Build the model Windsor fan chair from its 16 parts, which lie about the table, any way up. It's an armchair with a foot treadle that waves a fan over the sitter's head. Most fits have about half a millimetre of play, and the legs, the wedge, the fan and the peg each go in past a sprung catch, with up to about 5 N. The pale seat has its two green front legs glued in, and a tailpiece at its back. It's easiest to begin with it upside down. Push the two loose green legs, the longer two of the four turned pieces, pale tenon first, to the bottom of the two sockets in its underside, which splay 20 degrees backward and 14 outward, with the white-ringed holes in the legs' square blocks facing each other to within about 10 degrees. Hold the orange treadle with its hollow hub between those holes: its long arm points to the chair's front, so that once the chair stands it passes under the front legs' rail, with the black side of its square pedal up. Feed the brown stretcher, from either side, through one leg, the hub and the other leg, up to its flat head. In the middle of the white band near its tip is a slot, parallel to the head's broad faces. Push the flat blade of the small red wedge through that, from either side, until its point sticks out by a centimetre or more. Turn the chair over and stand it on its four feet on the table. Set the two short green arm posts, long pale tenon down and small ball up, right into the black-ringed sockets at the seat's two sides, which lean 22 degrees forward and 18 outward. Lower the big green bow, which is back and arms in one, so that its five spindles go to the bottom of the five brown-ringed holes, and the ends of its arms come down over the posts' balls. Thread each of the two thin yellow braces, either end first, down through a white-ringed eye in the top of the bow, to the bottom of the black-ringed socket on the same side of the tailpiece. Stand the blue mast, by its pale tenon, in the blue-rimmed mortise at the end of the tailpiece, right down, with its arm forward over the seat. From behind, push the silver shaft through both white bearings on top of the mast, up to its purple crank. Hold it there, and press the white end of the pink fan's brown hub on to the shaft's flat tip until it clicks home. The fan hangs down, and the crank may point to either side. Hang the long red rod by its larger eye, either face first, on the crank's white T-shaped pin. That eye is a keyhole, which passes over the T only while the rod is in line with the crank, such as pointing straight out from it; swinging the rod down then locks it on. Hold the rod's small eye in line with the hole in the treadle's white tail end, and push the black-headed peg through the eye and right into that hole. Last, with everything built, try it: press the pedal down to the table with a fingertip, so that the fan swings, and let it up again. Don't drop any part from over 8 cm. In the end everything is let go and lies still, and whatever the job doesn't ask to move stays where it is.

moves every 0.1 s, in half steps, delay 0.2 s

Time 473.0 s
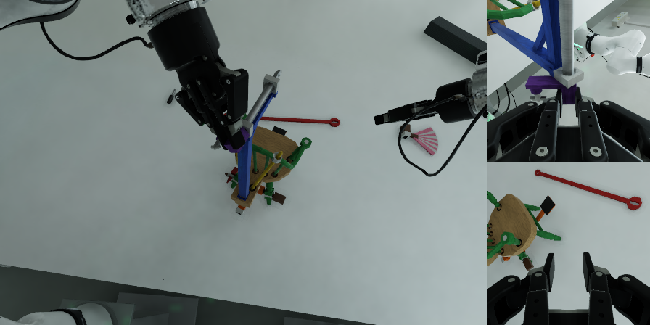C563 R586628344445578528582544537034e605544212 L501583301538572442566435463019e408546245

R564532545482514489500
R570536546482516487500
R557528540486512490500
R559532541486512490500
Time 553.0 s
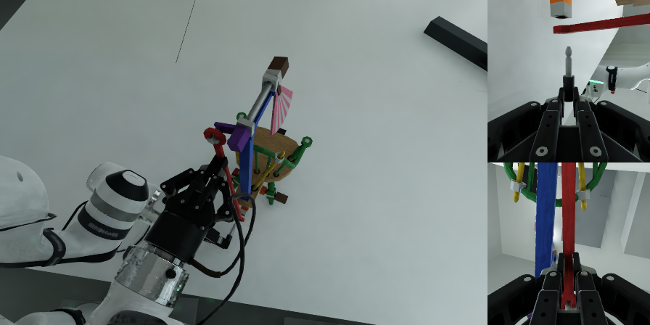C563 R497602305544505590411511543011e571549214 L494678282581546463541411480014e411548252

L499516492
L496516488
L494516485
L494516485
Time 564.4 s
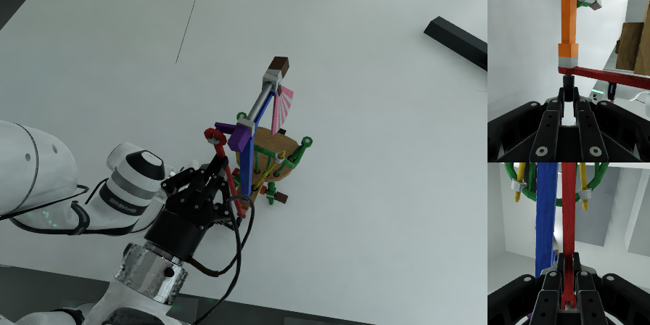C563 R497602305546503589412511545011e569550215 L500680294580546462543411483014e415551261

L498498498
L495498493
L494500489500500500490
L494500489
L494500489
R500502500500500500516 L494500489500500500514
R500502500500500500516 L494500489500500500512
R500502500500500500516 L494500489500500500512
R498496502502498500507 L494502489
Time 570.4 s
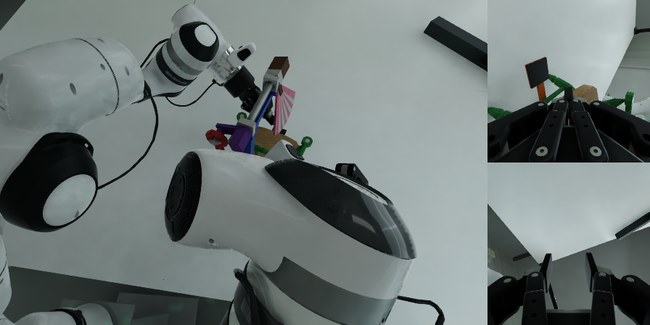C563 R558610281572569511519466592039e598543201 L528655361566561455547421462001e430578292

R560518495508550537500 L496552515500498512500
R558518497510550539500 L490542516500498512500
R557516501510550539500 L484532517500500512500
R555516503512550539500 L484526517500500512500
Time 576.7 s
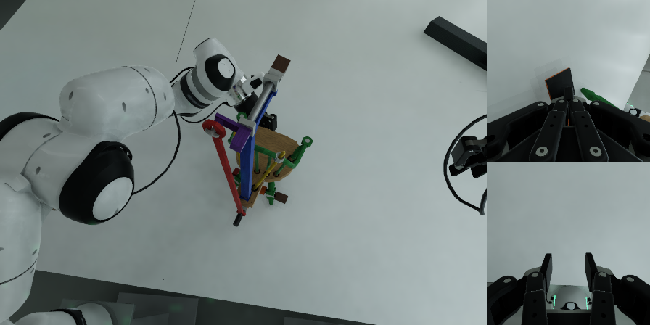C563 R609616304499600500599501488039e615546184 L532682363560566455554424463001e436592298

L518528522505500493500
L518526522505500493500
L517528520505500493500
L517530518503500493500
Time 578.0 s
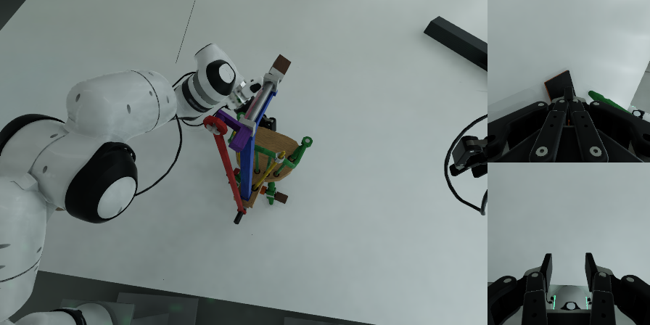C563 R609616304499600500599501488039e615546183 L532686363561565455554424464000e437594299

L507520509
L505518505
L502518502
L500518500
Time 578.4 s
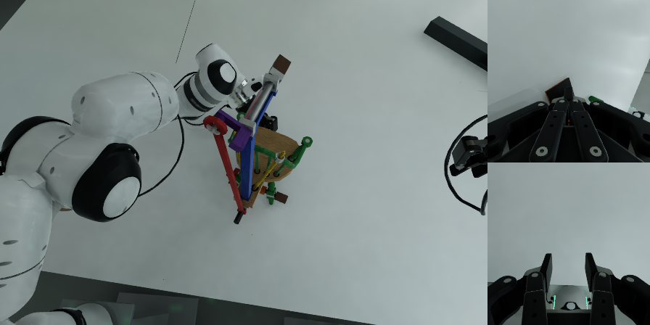C563 R609616304499600500599501488039e615546183 L533687365562565455553424463000e437597300

L500518498
L500516498
L500512498
L500508500
L500496500
L500484500
L500470500
L500458500
L500444500
L498434500
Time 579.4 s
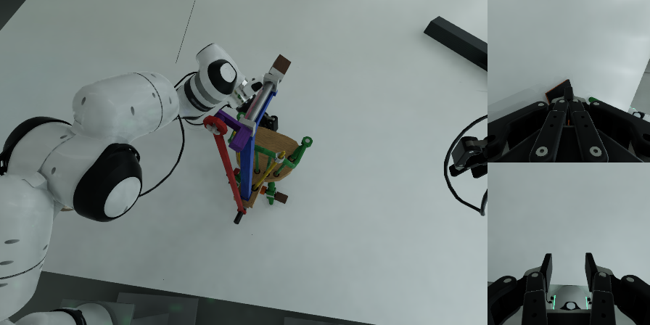C563 R609616304499600500599501489039e615546183 L534687365562564455552424463000e437597300

L497426494
L494420489
L491416483
L487416482
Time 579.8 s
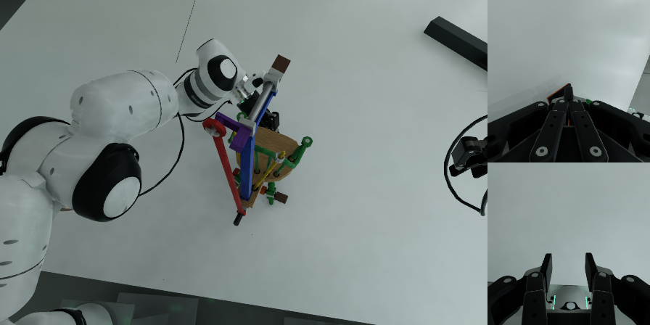C563 R609616304499600500599501489039e615546183 L535683367563564457551424461000e437596300

L484418478497500505500
L482420475495500505500
L479424471495500507500
L475426468495500507500
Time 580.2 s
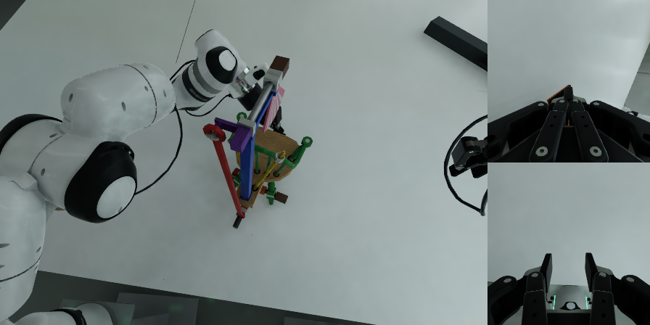C563 R609616304499600500599501489039e615546183 L536675367564564457550423460000e437594299

L469422469495498507500
L461420472495498507500
L442416481495500509514
L425412488495500509505
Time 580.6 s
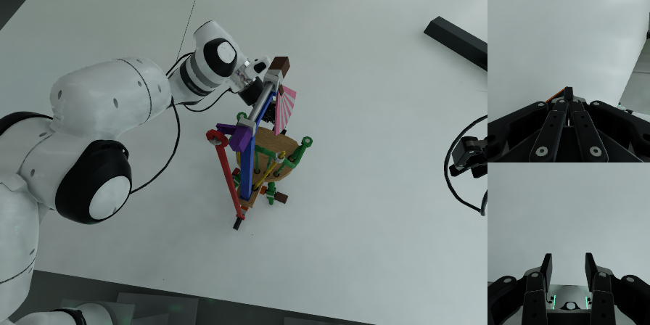C563 R609616303499600500599501489039e615546183 L536669367564564457550423460000e436590298

L402424493495500509518
L386438494495500509507
L387450490496500511513
L384458482497500509514
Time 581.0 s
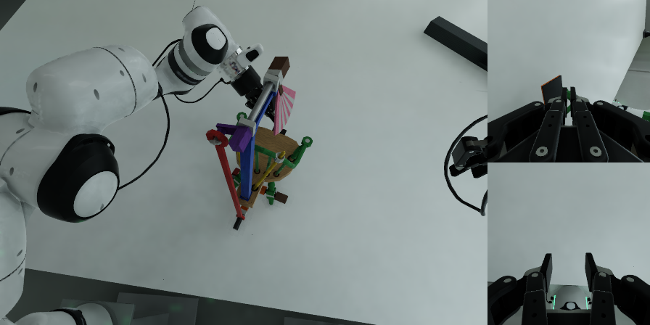C563 R609616303499600500599501489039e615546183 L529661369564564457550423461013e432586297

L385462476499502508514
L382464472499502506513
L404464469499504506500
L403462465499502504511
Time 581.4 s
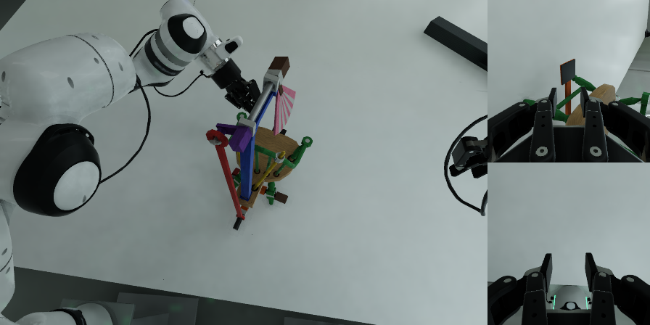C563 R609616303499600500599501489039e615546183 L515658372563565457552424462034e427582296

L399462463499502504511
L389462461499502504509
L405464462
L402462459499502504505
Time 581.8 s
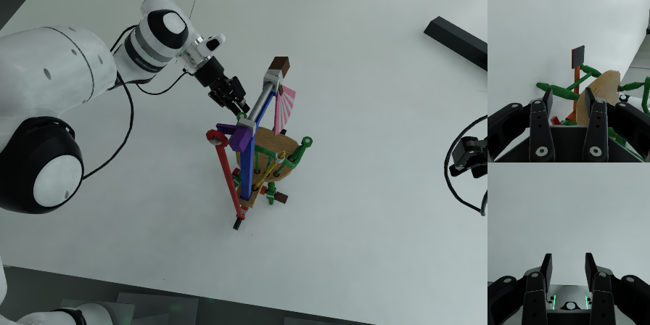C563 R609616303499600500599501489039e615546183 L504657372562565457553424462045e422578295

L400460455499502504505
L391460450
L410462454
L413460451
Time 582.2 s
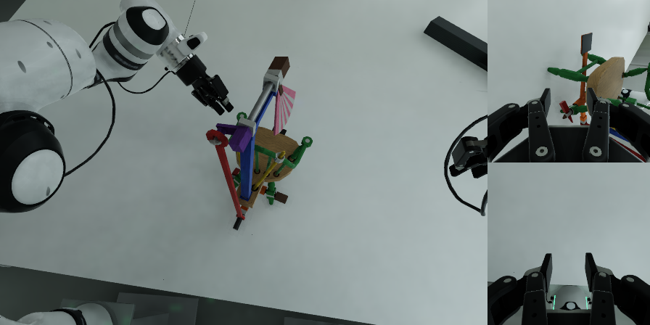C563 R609616303499600500599501489039e615546183 L492656372562565457553424462050e418574293

L421462450
L425464447496502501500
L429464448
L438466451
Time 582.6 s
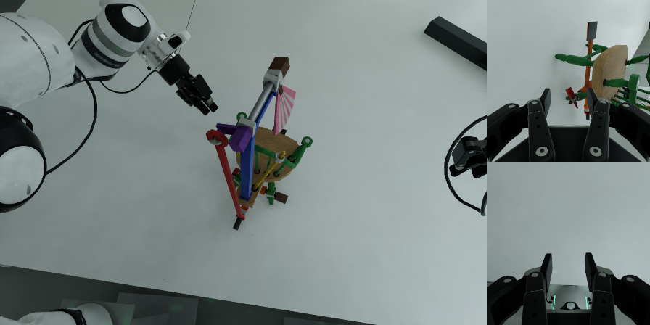C563 R609616303499600500599501489039e615546183 L482654371562565457553424462050e415570291

L448468454
L454468455
L459468456
L461468456
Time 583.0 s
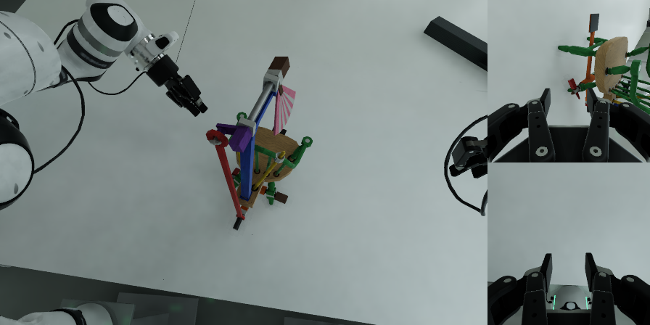C563 R609616303499600500599501489039e615546183 L475654369563564456552424463050e412568290

L459468456
L459468456
L463468457
L467468459
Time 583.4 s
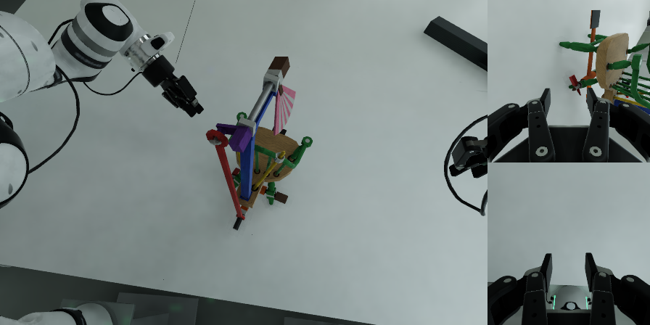C563 R609616304499600500599501489039e615546183 L473653369562565456553424463050e412567289

L473470460
L478470461
L482472464
L487476472
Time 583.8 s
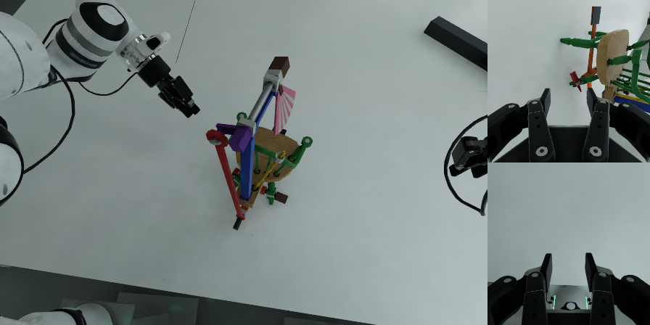C563 R609616304499600500599501489039e615546183 L470653367562565455553424463050e411566288

L493484481
L498494490
hold
L505506503
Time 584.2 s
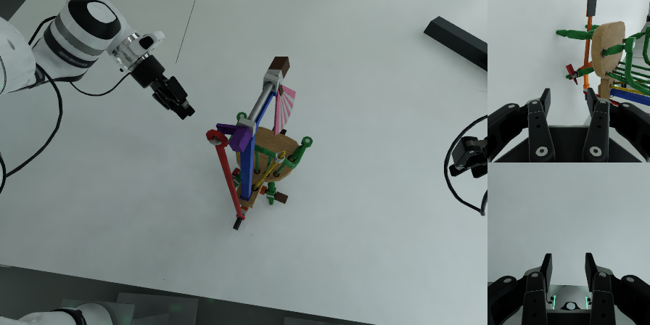C563 R609616304499600500599501489039e615546183 L468649363562565455553424463050e410563284

L505508507
L504506510
L502506510
L502506512
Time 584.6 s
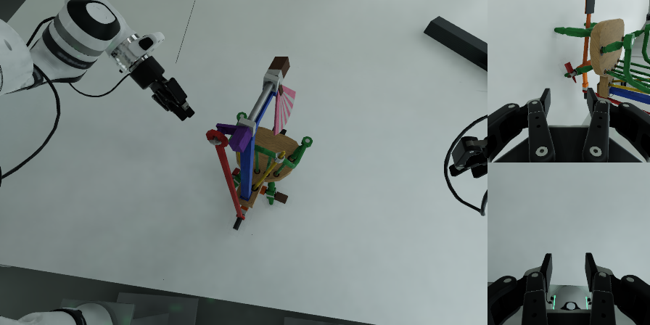C563 R609616304499600500599501489039e615546183 L468649362562565455553424463050e410562283

L502506512
L504504510
L503502508
L503500508
L503498508
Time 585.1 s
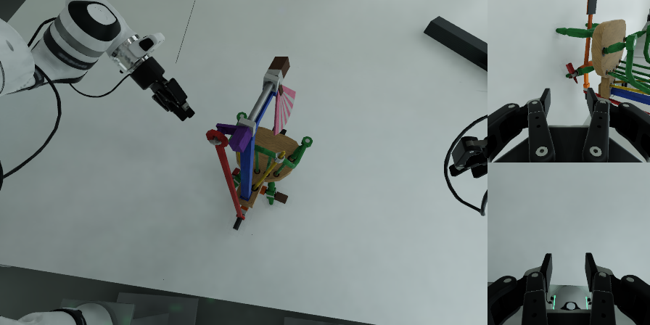C563 R609616304499600500599501489039e615546183 L468650362561565455553424463050e410562283

L503496506
L502496502
hold
hold
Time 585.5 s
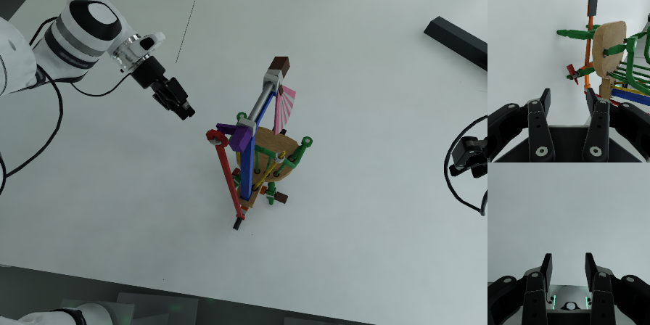C563 R609616304499600500599501489039e615546183 L468650363561565455553424462050e410563284

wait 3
L503500491501500496500
L506504487507502491500
L514510473515504481493
L522514460524504474493
L528518447531504467490
